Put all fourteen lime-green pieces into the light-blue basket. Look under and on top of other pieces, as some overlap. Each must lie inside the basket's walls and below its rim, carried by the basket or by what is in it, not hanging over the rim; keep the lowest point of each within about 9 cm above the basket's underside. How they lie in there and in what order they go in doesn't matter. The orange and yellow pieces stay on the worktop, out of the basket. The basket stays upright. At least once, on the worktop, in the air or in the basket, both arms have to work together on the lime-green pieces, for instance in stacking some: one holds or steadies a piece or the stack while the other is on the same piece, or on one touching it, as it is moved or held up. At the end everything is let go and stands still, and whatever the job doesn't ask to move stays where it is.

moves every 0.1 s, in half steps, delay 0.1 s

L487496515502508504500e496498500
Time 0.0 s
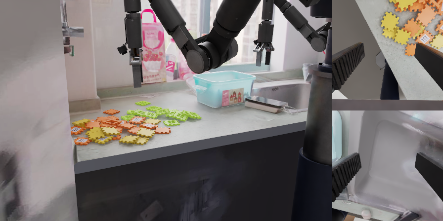C517 R617570662498600496571504571075e674537642 L480559506506600495500505600075e524534495

L452484558510524519500e484494497
L427466614517548533500e471488494
L427448666521568540500e461482493
L452438702523580542500e453476494
L497442717521586540500e453474492
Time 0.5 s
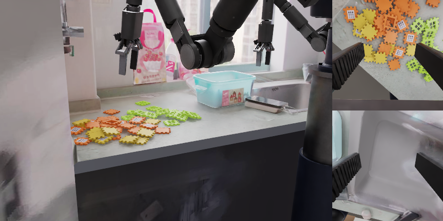C517 R617570662498600496571504570075e674537642 L468552536485598511541496591075e519531494

L542458703519582533500e457474491
L571478667514572523500e463476493
L574492621507556513500e471480494
L549500566505532508500e482486497
L516498523502510504500e492496497
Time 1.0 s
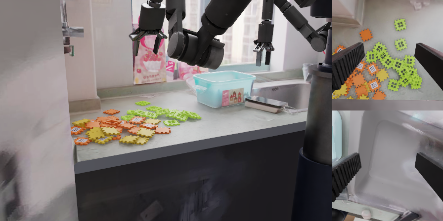C517 R617570662498600496571504570075e674537642 L482545579481591537588499548075e510526493

L500498504
L496496502
L496496502
L496496502
hold
L500504506e500498502
L508524521498496496500e502494506
L517548539493492492500e503488516
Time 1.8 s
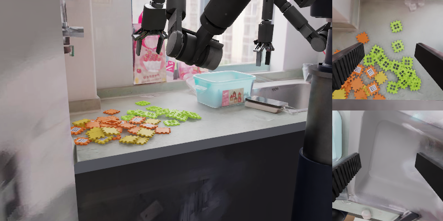C517 R617570662498600496571504570075e674537642 L483546582481591538589499546075e509525493

L522570550491488489500e506482522
L524590552489484487500e508480525
L524606548485480489500e510476529
L521614540485478489500e511474533
L512614527485476491500e512474531
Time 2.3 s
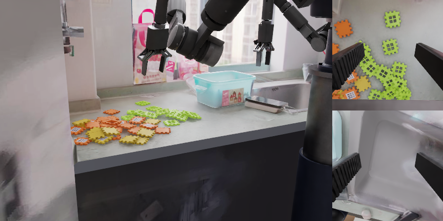C517 R617570662498600496571504570075e674537642 L487569593485595526580496560075e511520498

L503608514486472495500e512474529
L494596502488474497500e512474527
L488580495490478499500e510478523
L485558491492480501500e509484517
L492532495496488500500e507490511
